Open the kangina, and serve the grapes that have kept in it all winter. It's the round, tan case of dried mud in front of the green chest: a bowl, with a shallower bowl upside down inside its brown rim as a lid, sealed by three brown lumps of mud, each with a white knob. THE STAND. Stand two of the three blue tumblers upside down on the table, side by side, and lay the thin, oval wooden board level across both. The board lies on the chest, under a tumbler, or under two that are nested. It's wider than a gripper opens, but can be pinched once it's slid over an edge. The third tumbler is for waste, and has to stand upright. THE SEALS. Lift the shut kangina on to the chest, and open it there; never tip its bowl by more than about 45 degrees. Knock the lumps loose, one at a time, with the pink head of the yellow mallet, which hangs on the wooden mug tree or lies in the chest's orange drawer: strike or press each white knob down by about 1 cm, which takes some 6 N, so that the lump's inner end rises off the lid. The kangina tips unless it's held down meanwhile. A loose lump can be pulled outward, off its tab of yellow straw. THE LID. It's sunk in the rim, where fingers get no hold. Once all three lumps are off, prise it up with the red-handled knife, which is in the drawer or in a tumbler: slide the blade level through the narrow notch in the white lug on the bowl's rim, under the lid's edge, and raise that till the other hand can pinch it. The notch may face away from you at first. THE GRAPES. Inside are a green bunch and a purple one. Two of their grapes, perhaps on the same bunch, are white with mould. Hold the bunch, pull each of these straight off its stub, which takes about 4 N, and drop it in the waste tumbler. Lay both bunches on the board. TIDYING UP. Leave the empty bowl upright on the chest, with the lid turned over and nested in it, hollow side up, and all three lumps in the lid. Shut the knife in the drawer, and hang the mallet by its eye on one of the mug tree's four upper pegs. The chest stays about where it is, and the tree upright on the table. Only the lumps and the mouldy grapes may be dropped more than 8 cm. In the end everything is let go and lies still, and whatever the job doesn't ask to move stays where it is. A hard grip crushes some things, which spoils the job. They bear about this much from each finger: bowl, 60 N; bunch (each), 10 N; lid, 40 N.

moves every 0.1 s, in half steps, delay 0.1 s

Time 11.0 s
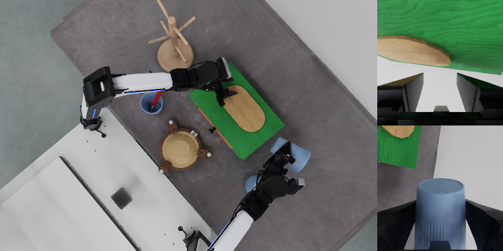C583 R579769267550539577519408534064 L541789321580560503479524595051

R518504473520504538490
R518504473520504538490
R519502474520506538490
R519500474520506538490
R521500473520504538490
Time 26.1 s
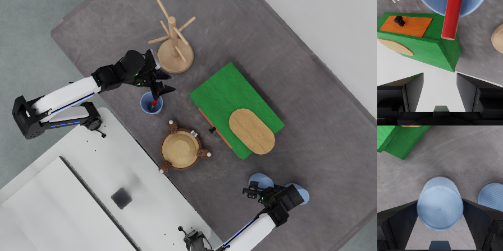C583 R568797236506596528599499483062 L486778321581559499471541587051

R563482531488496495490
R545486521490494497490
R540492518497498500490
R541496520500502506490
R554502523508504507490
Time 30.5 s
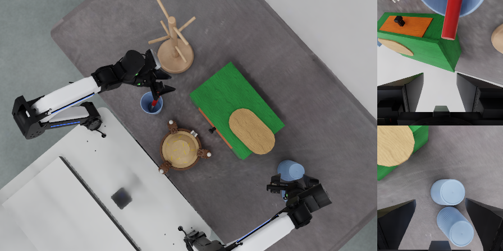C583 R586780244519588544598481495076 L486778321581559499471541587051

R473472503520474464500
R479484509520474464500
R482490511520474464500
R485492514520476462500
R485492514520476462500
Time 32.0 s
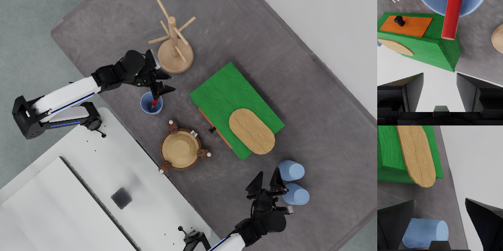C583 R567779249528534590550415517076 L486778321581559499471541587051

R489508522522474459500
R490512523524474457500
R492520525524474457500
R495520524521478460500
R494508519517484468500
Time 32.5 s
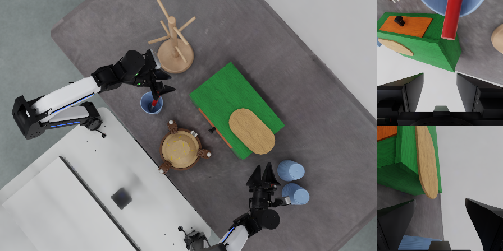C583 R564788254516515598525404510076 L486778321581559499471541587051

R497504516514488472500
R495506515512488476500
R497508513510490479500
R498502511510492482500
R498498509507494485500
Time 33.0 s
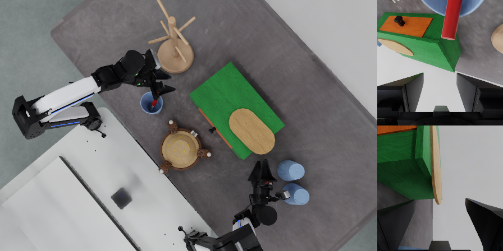C583 R564793257510505599511401504076 L486778321581559499471541587051

R498500506506494487500
R499502507506492487500
R498504509506492487500
R496504507506494487500
R496500505506496490500
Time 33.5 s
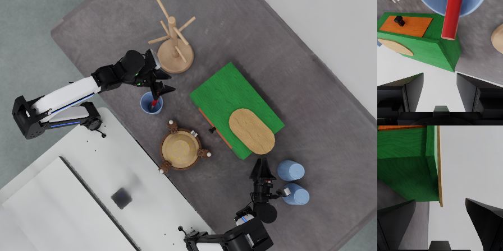C583 R564796259506502600505400501076 L486778321581559499471541587051

R497494503504498493500
R497492500502498494500
R497494500
R497494500
R497494500
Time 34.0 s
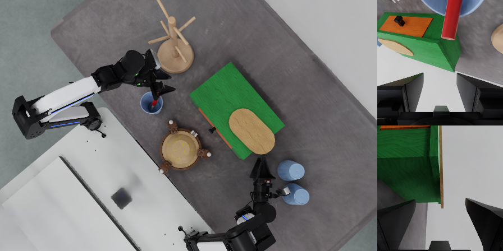C583 R564796259505500600503400500076 L486778321581559499471541587051

R499496502
hold
hold
hold
hold
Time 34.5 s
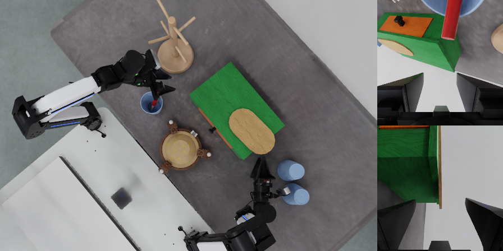C583 R564795259504500600501400499076 L486778321581559499471541587051

R500500500500500500460
R500500500500500500460
R500500500500500500464
R500500500500500500483
R500500500500500500494
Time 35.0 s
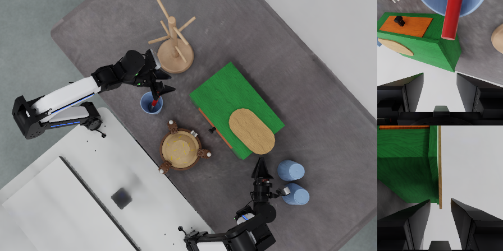C583 R564795259504500600501400499030 L486778321581559499471541587051

hold
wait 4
R498500511
R499498520
R500500521
R504502517
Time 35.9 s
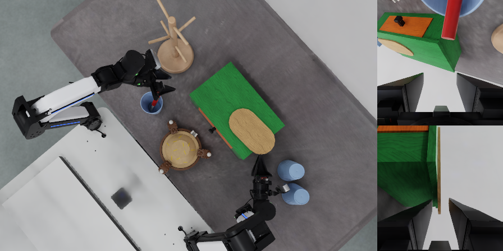C583 R563795261502499600500400499027 L486778321581559499471541587051

R505502515
R505502515
R505504515
R504504514
R503504508
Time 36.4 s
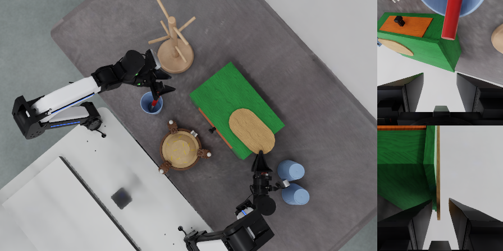C583 R563795265502499600500400499027 L486778321581559499471541587051

R505504504
R506504500
R506502500
R503502500
hold
hold
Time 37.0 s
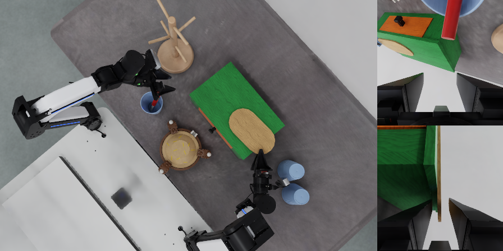C583 R563795266503499600501400499027 L486778321581559499471541587051

hold
hold
R500500500500500500474
R500500500500500500474
R500500500500500500487
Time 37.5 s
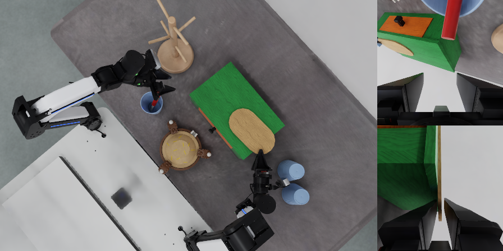C583 R563795266504500600501400499009 L486778321581559499471541587051

hold
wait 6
R500480497
R501460496
R503456484501504498496
R502468473500506500496
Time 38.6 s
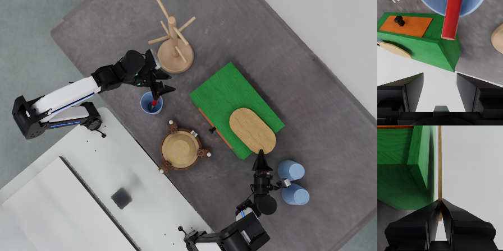C583 R563790266504499600501400499005 L486778321581559499471541587051

R504478453500512500496
R505478439500516500496
R510480430501518498496
R512480428501518498496
R509482431501518498496
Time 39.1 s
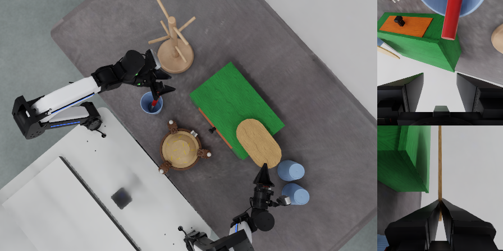C583 R566786252518500598502400500005 L486778321581559499471541587051

R515484434503518497496
R525490434501520498496
R528490437501520496496
R535494441501518496496
R541498443500520497496
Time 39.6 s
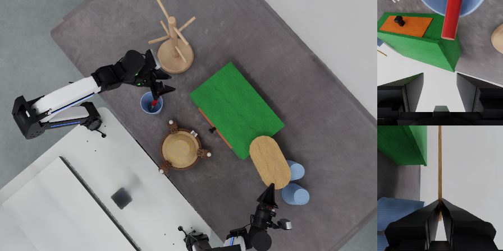C583 R572784235536500593502400499005 L486778321581559499471541587051

R540496450501518496496
R548500457501518496496
R557504462501520496496
R552502468500516494496
R548500472500516494496
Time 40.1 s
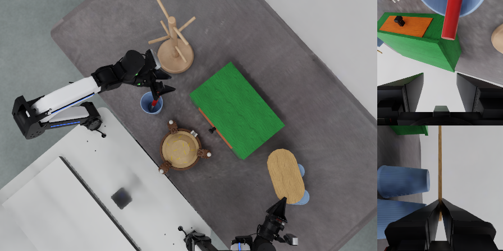C583 R585787223552500585503400499005 L486778321581559499471541587051

R542502476500514494496
R537502479500512494496
R529504485498510493496
R520506489498506493496
R515506492500504494496
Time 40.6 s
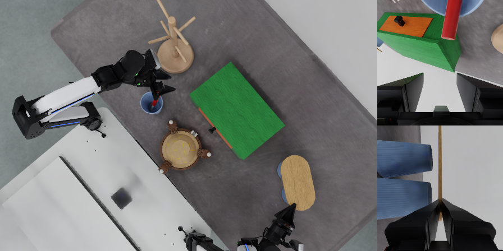C583 R592790219559501581504400499005 L486778321581559499471541587051

R510504495501502493496
R506504500501502493496
R504504498500500494496
R503504500
R500504500500500494496
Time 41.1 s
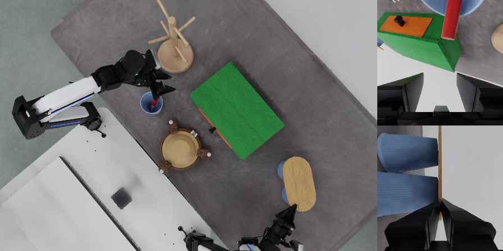C583 R594793218560500580503400498005 L486778321581559499471541587051

hold
hold
hold
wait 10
R502482501
R502464501
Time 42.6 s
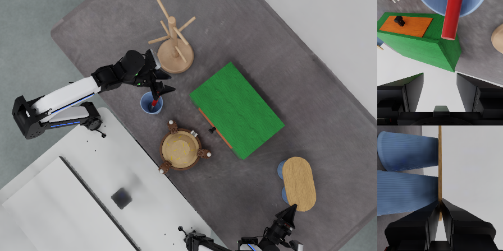C583 R594793218561499580501400499005 L486778321581559499471541587051

R501464498
R501476498
R502498501
R503508500
R503512500
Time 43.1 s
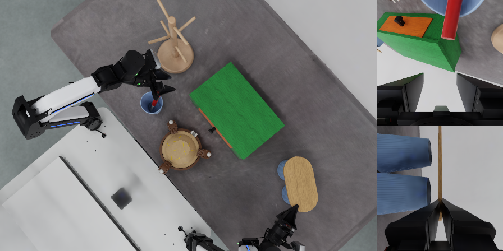C583 R594790218561500580503400499005 L486778321581559499471541587051

hold
R500500500500500494496
R500502500
R500508500
R503506500
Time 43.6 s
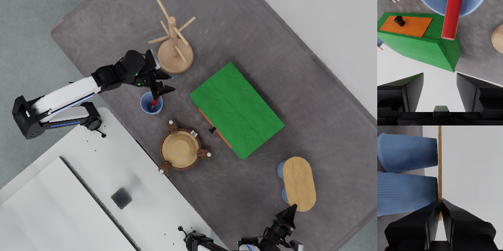C583 R594793218561500580502400499005 L486778321581559499471541587051

hold
hold
hold
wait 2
R500500500500500500516
R500500500500500500516
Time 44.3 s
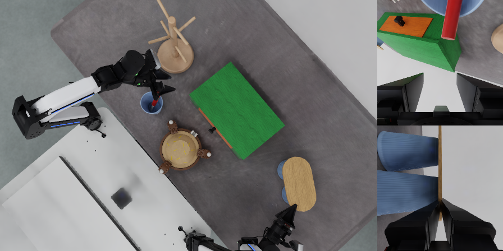C583 R594793218561499580501400499006 L486778321581559499471541587051

R500500500500500500512
hold
hold
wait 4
R486500483
R472500465
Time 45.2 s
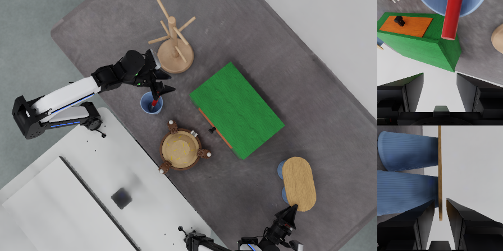C583 R594794217561500579501400499020 L486778321581559499471541587051

R465498470498496499500
R463496484497490497500
R453498499493484499500
R442500509490480499500
R430504514487474500500
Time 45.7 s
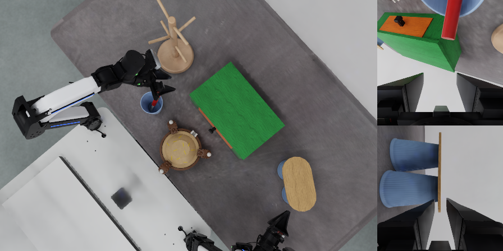C583 R585793213557501582500400502020 L486778321581559499471541587051

R422506514486470501500
R434506512489474501500
R433510513487474502500
R424510514485472503500
R433510513489474504500
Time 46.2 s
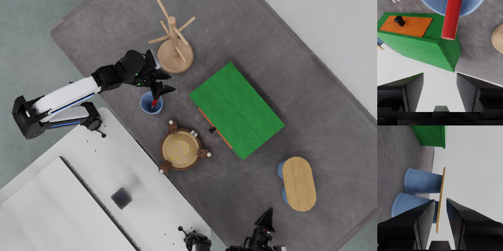C583 R570792215540510591497401513020 L486778321581559499471541587051

R427514517490474505500
R422510520487470502500
R432504518490474499500
R428504520490474499500
R427506524487470497500
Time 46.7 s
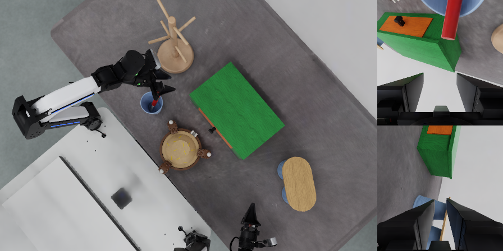C583 R554795219521521596496403522020 L486778321581559499471541587051

R441504520489476498500
R442504521489476498500
R435506526486472498500
R448506521489478501500
R448508524489478504500
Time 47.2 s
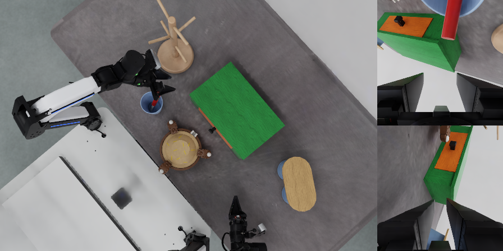C583 R539797225500531595487406531020 L486778321581559499471541587051

R440510530487474502500
R455508522490480502500
R459512526487480502500
R447516537485474503500
R461510527489482501500
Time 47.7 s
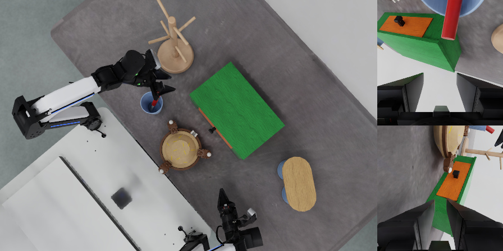C583 R525800232478542588478410537020 L486778321581559499471541587051

R464512530487484502500
R453518539485476503500
R465514531490482502500
R471514531489484501500
R467514535489480501500
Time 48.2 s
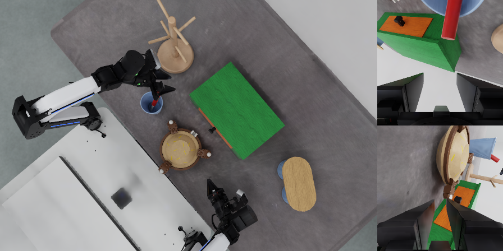C583 R515804239463550578472414542020 L486778321581559499471541587051

R470512535489482501500
R477508530493486499500
R481506526493488499500
R485506521494490500500
R488504516496492499500
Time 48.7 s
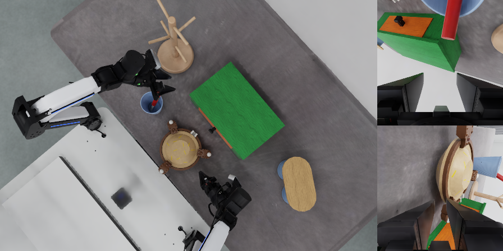C583 R509807245453555569466417544020 L486778321581559499471541587051

R491502513
R494500513497496500500
R494500513497494500500
R492500512497494500500
R491502511497494500500
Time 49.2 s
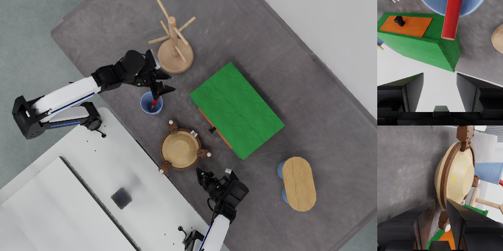C583 R507809248450557565464418544020 L486778321581559499471541587051

R493500508
R498498506
R502496504
R502496504
R502496501
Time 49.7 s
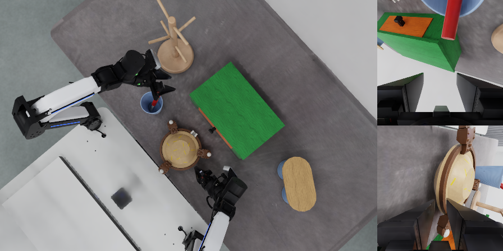C583 R505809248448558563463419545020 L486778321581559499471541587051

R502496501
hold
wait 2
R500500500500500500520
R500500500500500500520
R500500500500500500511
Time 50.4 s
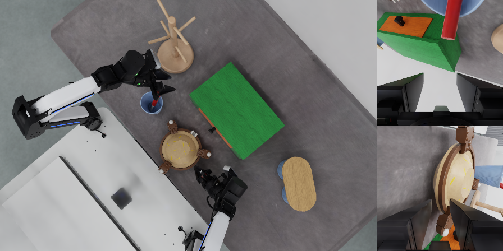C583 R506809249449558563463419544038 L486778321581559499471541587051

hold
hold
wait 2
R493506508
R488510516
R488514516
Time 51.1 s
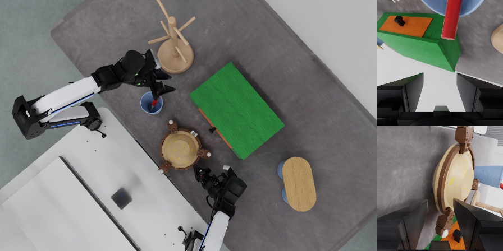C583 R505809250448558563463419544040 L486778321581559499471541587051

R491512513
R494512510
R494512510
R492512509
R492512509
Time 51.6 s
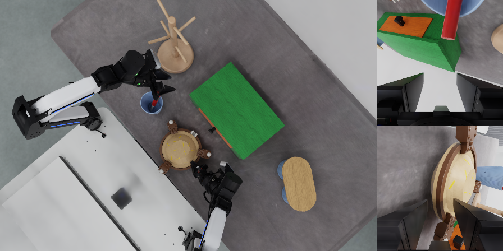C583 R502812253448558563463419544040 L486778321581559499471541587051

R496508507
R500504503
hold
hold
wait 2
R500502500500500500460
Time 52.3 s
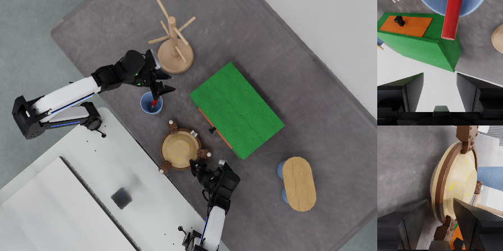C583 R502813254449558563463419544040 L486778321581559499471541587051

R498502499500500500461
R498502499500500500475
R498500499500500500482
R498500499500500500482
R498500499500500500482
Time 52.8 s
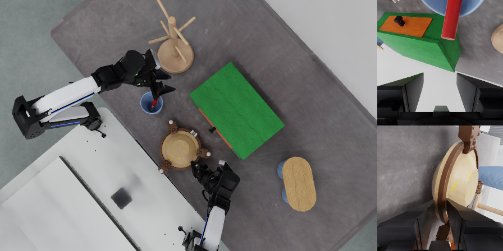C583 R502813254449558563463419545019 L486778321581559499471541587051

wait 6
R499486502506498505490
R499474502511498509490
R499452504512504513490
R501434508515510513490
R507410517514520512490
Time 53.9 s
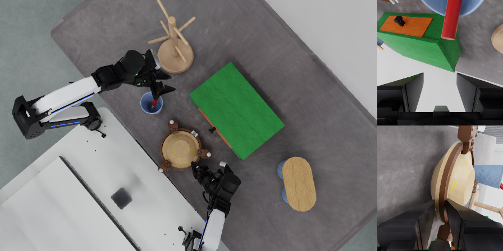C583 R502809253450556566465417543018 L486778321581559499471541587051

R512392523512528510490
R519386527508536507490
R522382530506540505490
R525394529506544505490
R526406531507544504490
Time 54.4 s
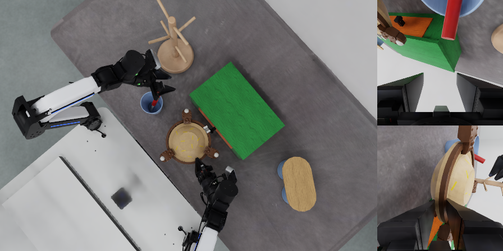C583 R506788257468552579480415548018 L486778321581559499471541587051

R529422530507546501490
R531430532508546499490
R534440532511548499490
R535444533513548500490
R537444534514548499490
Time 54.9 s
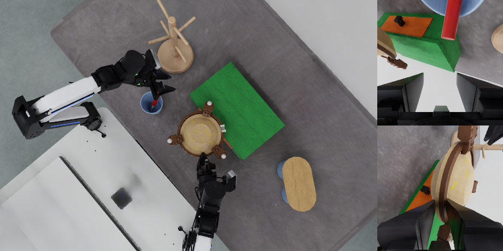C583 R511779261497555583498416555018 L486778321581559499471541587051

R538440535515550497490
R537438534517550496490
R541440532517552496490
R540442530517552499490
R542444528515552497490
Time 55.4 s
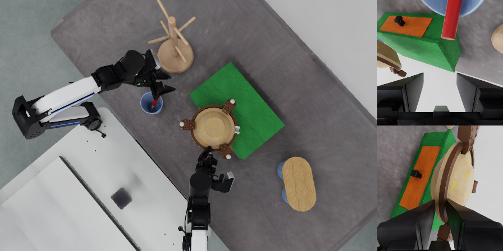C583 R517775267526555580514416553018 L486778321581559499471541587051

R540444527515554497490
R542444525515554497490
R543448521515556497490
R544454519514556496490
R544466517512556495490
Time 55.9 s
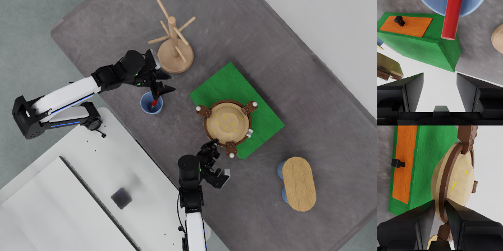C583 R523770272552554566530416545018 L486778321581559499471541587051

R544474514514556493490
R543488511512556492490
R543498511511556491490
R545508509511556491490
R542512507510552488490
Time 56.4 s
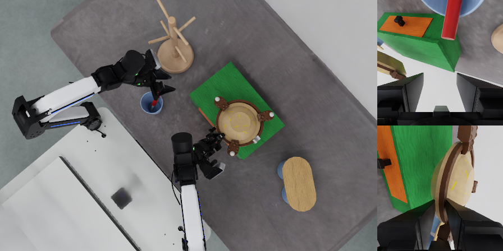C583 R529774277572555544544416532018 L486778321581559499471541587051

R536500502510540488490
R533492499510532485490
R533486499509528484490
R533488499507526482490
R528488498507522482490
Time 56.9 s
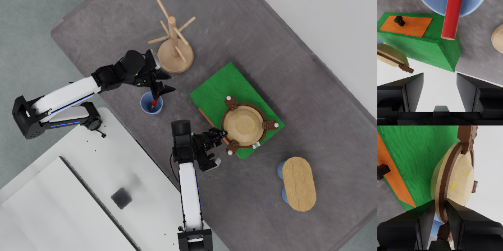C583 R532782279578556527552417521018 L486778321581559499471541587051

R527480497506518481490
R525478498506516481490
R527478499506516481490
R527480499504518480490
R527480499504516480490
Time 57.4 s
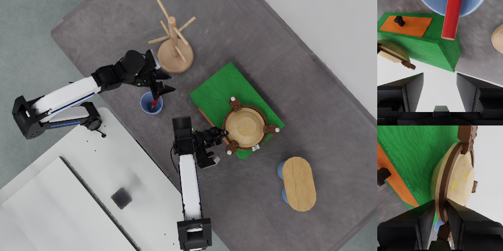C583 R533786280580556519554418516018 L486778321581559499471541587051

R525474498504512480490
R522470496504508480490
R521468497503506481490
R521468497503506481490
R521468497503506481490
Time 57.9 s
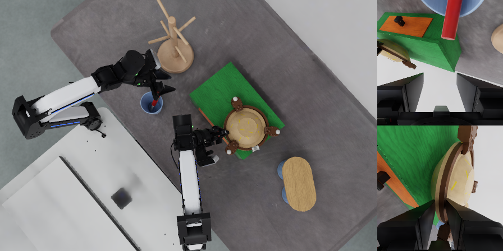C583 R534786280581556517554417513018 L486778321581559499471541587051

R521470497503506481490
R518472497503504481490
R513480498502502486490
R510486498501502490490
R504492498
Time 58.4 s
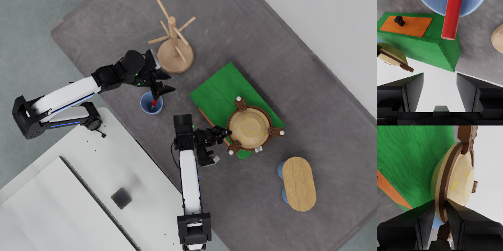C583 R536783279585549516548413511018 L486778321581559499471541587051

R501496498
hold
hold
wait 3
R497510497497500503490
R494518495
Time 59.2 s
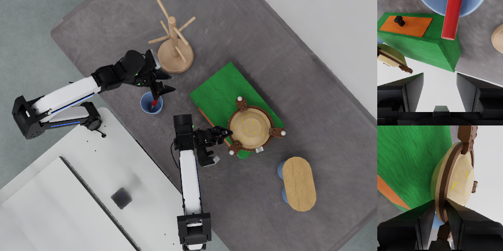C583 R536782279586548516547412511018 L486778321581559499471541587051

R492522493495498506490
R494522495495498506490
R495522496495500506490
R494526498498500506490
R494528498498498506490
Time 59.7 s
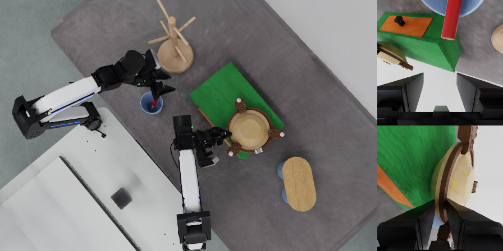C583 R536785278586549515547413513018 L486778321581559499471541587051

R494524500499498507490
R495516503499498507490
R494512500498498506490
R496512499498500506490
R496512499498500506490
